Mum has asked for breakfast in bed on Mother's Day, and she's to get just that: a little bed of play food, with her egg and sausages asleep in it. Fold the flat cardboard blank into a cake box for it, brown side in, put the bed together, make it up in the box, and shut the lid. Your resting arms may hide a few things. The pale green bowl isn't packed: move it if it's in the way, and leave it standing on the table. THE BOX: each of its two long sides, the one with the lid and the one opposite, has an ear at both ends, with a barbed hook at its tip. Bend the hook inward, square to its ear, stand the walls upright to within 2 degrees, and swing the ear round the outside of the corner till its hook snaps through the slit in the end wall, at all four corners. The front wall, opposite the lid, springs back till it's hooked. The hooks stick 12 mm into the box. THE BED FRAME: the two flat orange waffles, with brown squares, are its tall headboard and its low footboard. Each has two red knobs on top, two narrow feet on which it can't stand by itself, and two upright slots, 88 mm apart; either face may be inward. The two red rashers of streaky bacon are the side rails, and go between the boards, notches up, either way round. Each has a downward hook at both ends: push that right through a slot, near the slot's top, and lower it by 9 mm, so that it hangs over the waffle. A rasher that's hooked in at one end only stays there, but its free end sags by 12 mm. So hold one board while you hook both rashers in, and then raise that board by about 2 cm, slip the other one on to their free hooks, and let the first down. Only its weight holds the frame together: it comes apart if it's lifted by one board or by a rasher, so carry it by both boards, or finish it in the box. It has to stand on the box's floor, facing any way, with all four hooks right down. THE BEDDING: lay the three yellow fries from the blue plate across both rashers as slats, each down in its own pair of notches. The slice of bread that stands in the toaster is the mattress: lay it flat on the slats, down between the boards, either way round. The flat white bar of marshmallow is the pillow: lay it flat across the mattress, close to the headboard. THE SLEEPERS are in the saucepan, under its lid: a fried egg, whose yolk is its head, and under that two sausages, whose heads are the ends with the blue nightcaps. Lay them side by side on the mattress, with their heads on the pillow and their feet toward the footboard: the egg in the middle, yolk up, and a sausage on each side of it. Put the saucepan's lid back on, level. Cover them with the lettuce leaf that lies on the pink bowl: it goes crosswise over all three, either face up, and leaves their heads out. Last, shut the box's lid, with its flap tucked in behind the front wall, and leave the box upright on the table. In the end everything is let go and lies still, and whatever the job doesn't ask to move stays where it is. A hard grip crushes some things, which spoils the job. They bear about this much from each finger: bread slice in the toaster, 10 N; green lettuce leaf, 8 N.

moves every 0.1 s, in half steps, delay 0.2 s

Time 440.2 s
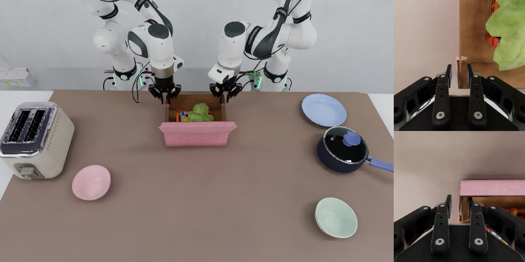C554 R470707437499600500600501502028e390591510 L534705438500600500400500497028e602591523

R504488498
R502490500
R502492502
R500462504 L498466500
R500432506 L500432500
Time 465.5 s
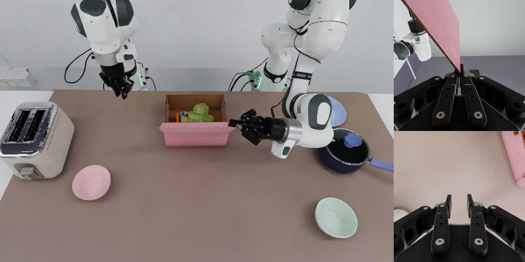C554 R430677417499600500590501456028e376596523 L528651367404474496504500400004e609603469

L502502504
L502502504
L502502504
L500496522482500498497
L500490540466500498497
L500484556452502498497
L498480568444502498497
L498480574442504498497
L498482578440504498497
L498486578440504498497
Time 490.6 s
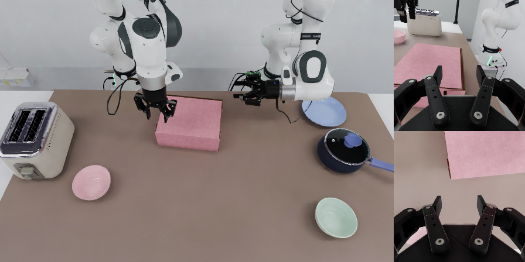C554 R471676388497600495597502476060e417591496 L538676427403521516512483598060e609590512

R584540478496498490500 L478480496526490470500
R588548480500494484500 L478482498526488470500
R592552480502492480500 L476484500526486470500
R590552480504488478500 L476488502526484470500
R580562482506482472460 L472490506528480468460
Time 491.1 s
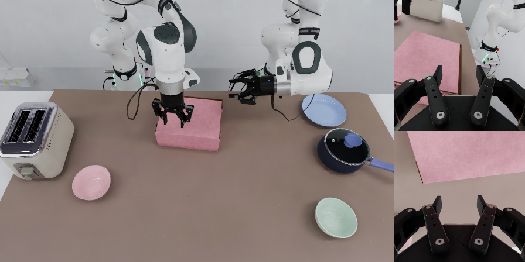C554 R484682385501600492597497477060e423593493 L534673425407532518507468594060e607590516

R572570482508476466460 L470492508530478466460
R548556484506480472460 L478492508524480472460
R524534486504486482460 L476494512524478470460
R514510492502494488471 L474498514528474468472
R514494496500496490481 L468502520530468464482
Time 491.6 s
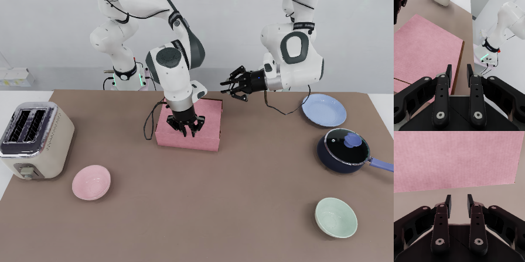C554 R497695383516599497598484487019e431597487 L526673426413546517491451587018e605590521

R514490498500496490490 L464504526530466462500
R512492500500496490500 L464506530530464462500
R508494500500496492500 L468508532530462464500
R504496498500498494500 L470512534530460464500
R502496500 L474518536528458466500
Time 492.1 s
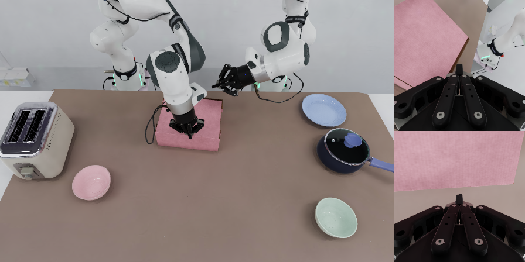C554 R498695382518598498598482488000e432597486 L517675430422561515466439571001e603591526

R502496502e486496496 L476522536526458466500
R502496502e486496496 L478526536526456466500
R498496504 L480532536526454466500
R492496502 L484536536524452466500
R492496504 L488542530522454468500
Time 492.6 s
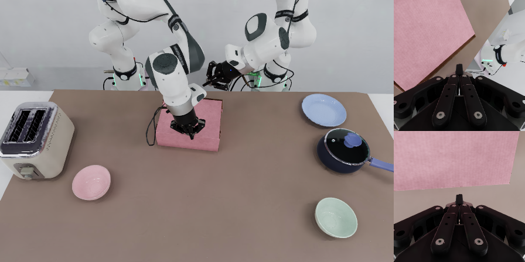C554 R499695382521598498597479489000e431598485 L510679437432573512442437551001e601592531

R494496506 L494542524518456472500
R494498506 L502536514514462478500
R494502506 L512534504510466482500
R494504506 L518534496508470484500
R494504504 L522534494506474486500
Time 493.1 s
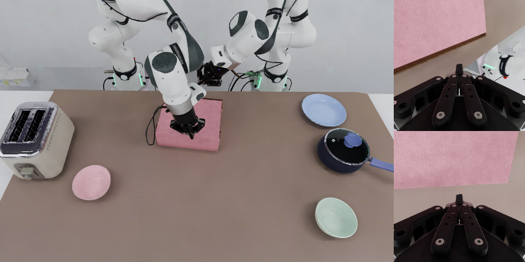C554 R499694382521598498597479490000e430597485 L504687444443582510422443527001e598593534

R494504504 L522534494506476486500
R496502504 L520532494504478488500
R498500502 L518532492504478488500
L518534492506478488500
L518530492504480490500
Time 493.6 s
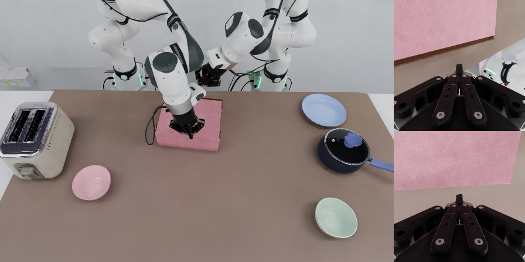C554 R498695382520598498597480489000e430597485 L504690445447584508418446519001e597594534

L518524490504484492500
L518520490502488494500
L520516490502488494500
L518514488500488494500
L518514490500488494500
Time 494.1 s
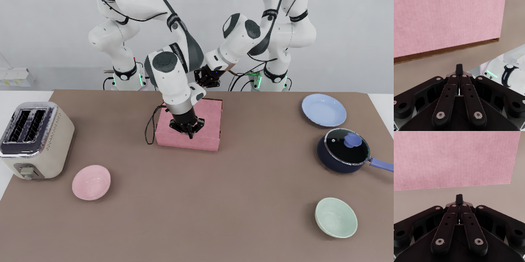C554 R498694382520598498597480489000e430597485 L503692445449586507416448514001e596594534

L516512492500492496500
L512508496
L508504498
L504500500
hold
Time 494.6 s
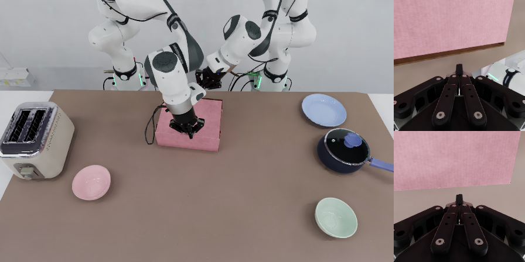C554 R498694382520598498597480489000e430597485 L505694444450586506414450510001e595594534

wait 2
R500522502 L502518500
R500538502 L502534500
R500550502 L502546502
R502544496 L498542502
R506540492 L492538500
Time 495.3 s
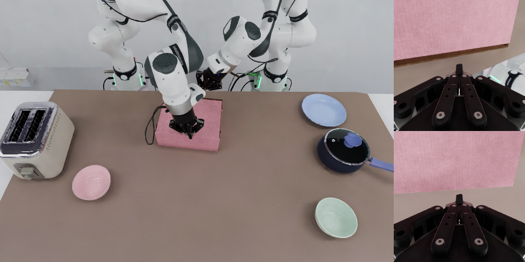C554 R498697384519598499597481488000e430597485 L507697444452588504413452510001e595594533

R508538488 L490532498504504506500
R508540490 L488530498504504508500
R510536490 L488522498504504508500
R510528488 L486516500502504508500
R512520488 L486508500502504508500
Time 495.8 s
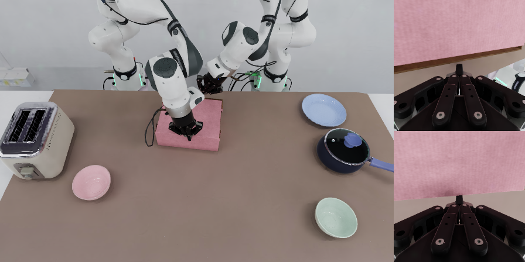C554 R497702384519598498597481488000e430597485 L508703444453588504412453509001e595593531

R512514490 L486504496502504508500
R512514494 L486502492502502508500
R514514498 L486502488502502508500
R514512502e496502492 L484502486502504508500
R514512506e494500494 L482502486502504508500
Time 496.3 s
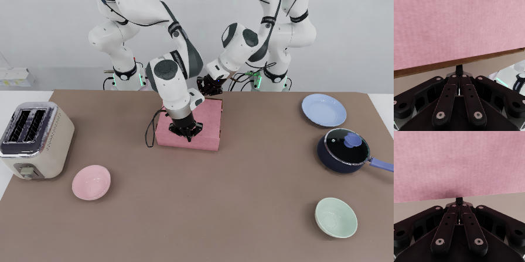C554 R497703384518598498598481488000e430598484 L508704443453588503412453509001e595593529

R510510508 L480502484504504508500
R504508506 L480500486502504508500
R504506506 L480498484502504508500
R504506506 L480496486502504508500
R504506506 L480496484502504508500
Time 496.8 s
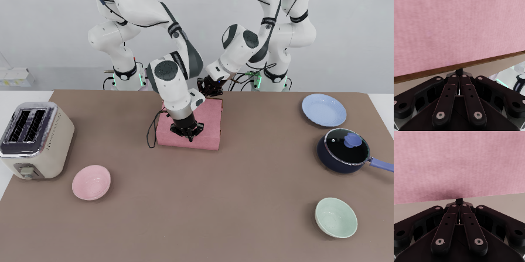C554 R498704385520598498597480489000e430598484 L508705443453588504412453508001e595593528

R502504506 L482496484502504508500
R502504506 L482494484502504508500
R502502508 L482494486502504508500
R502502508 L484494486500502506500
R502502508 L488492488
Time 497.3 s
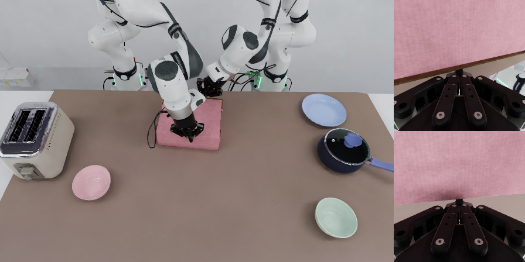C554 R498704385520598497597480489000e430598484 L507705442452588505413452509001e595592526

R502500508 L490492490
R502500508 L492492490
R502500508 L494492490
R502500508 L494492490
R502500510 L494492488
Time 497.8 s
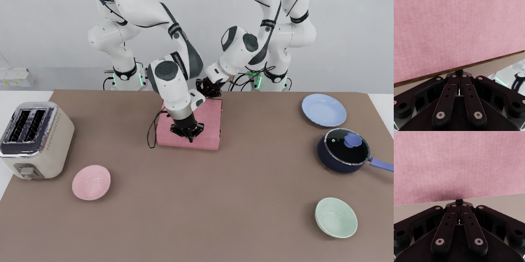C554 R498705385520598497597480489000e430598484 L506705442452587506413451510001e595592524

R502500512 L494492488
R502500514 L494492486
R502500518 L494492484
R502500518 L494492484
R502500516 L494492484
R502500514 L494492484
R502500514 L494492484
R502500514 L494492484
R502500514 L496492486
R502500514 L496492486
R502500514 L496492486
R502500514 L496492486
R502500514 L496492486
R502500514 L496492486
R502500514 L496492486
R502500506 L496492496
R500500496 L498492506
R500498486 L498488514
R498498478 L500486524
R498460476 L500448524
R500424476 L502412524
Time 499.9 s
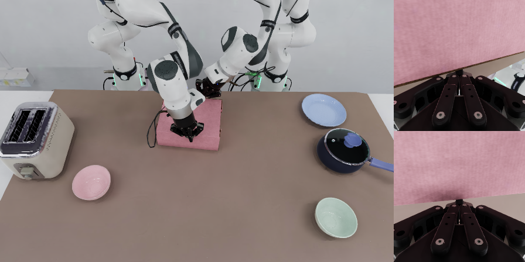C554 R498705385520598497597480488000e429597484 L506705442451587506413451510001e595592524

R474398478 L534388520
R446384482 L566380518
R418404486500500500540 L596404518500498496540
R402430488500500500540 L608430522500498496540
R396454492498500500540 L612456526500498494540
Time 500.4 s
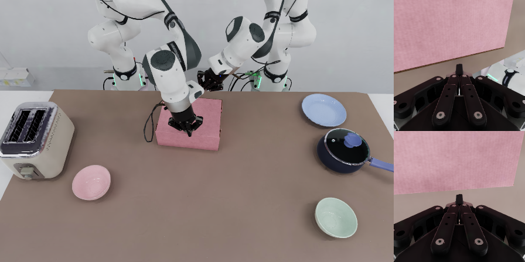C554 R494691385520598498597480488000e425595487 L510689440448585506415448511002e596594534

R422478494498498500540 L586482532502498494540
R422482498498496500535 L584486532502500496534
R418478498498494502523 L588484532500502496522
R406472498498494502510 L602478528500504496509
R422474496498494500500 L582480530
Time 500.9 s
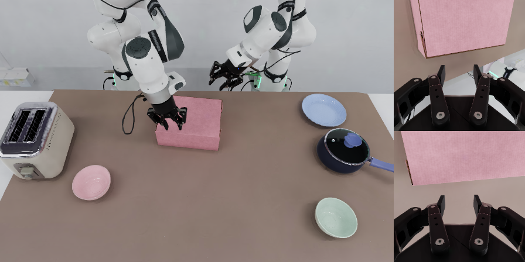C554 R480686385520598498597480486059e418592493 L524682438449586505414449509060e599596543

R418470498 L584478530
R414470500498494498500 L588478530
R410470500 L596478530
R422472498 L582482530
R430474498 L554490534
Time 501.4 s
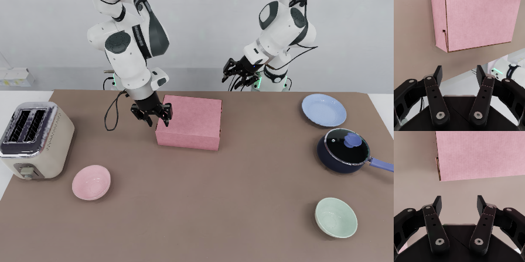C554 R468682386520598498597480486060e413590497 L537678436450586505414450510060e601597547

R440476496 L530498538
R444478496 L516502540
R448480494 L514504540
R454482492 L512500532
R460482492 L510496522
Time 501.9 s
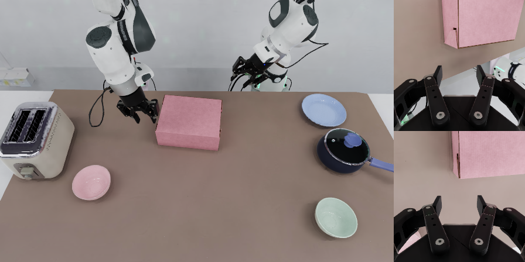C554 R457680388520598498597480486060e409590502 L544677438450587506414450510060e601599550

R462482492 L504494514
R464482492 L500496506
R464482492
R464482492 L496500498
R470484490 L498502496
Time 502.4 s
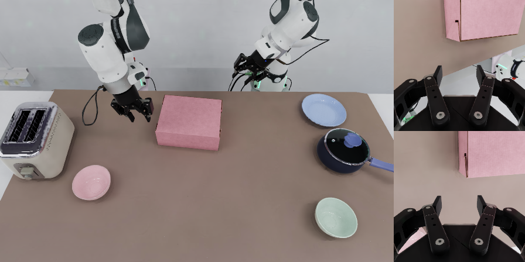C554 R453679388520598498597480486060e407589503 L546676441451587505414450511060e601601554

R476486490 L498502494
R480486490 L498502494
R482488490 L498502494
R482488490 L498502494
R482488490 L496502494
R484488490 L496500494
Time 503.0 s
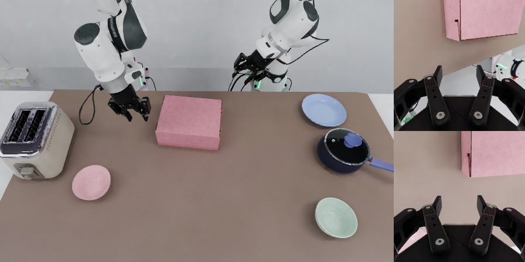C554 R451678388520598498597480487060e406589504 L546676441451587505414450511060e602601554

R490488492 L496500494
R498492494 L496498494
R502494494 L496496494
R504498494 L498494494
R504500494 L498494496
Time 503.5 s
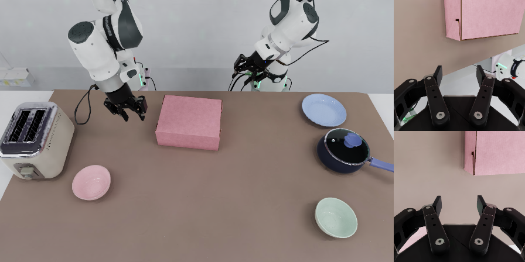C554 R448677388521598498597479489060e406589504 L546677441451587506414450510060e602601553

R504502496 L498496498
R504502496 L500500498
R504504496
R504504496
R502504496
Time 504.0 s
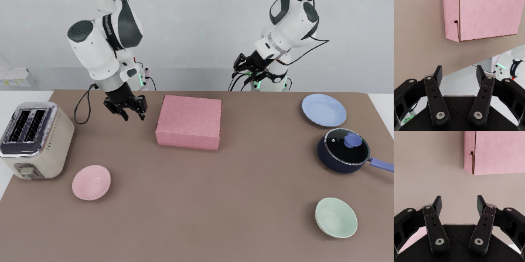C554 R448676388521598498597479489060e406589504 L546676440450587505414450511060e602600553

R500504494
R500504494
R500504494
R500504496
hold
hold
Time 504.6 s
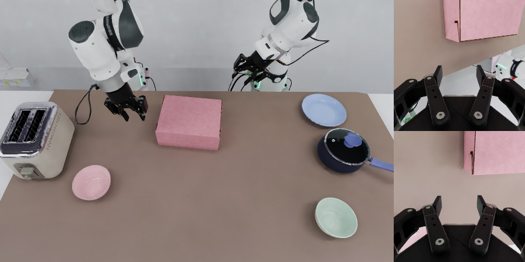C554 R449677387521598498597479489060e406589504 L546676440451587505414450511060e602600553

hold
hold
hold
hold
hold
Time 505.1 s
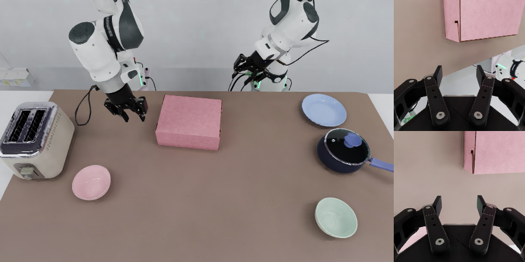C554 R449677387520598498597479489060e406589503 L546676440451587505414450510060e602600553

hold
hold
hold
hold
hold
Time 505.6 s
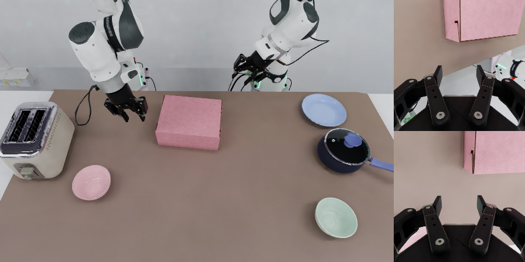C554 R449677387520598498597479489060e406589503 L546676440451587505414450510060e602600553

hold
hold
hold
hold
hold
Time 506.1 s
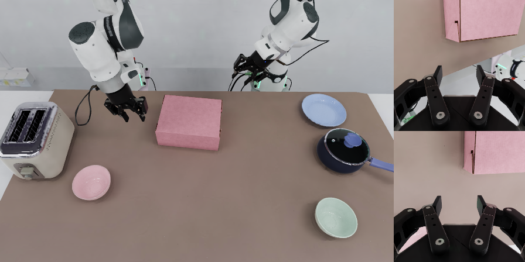C554 R449677387520598498597479489060e406589503 L546676440451587505414450510060e602600553

done
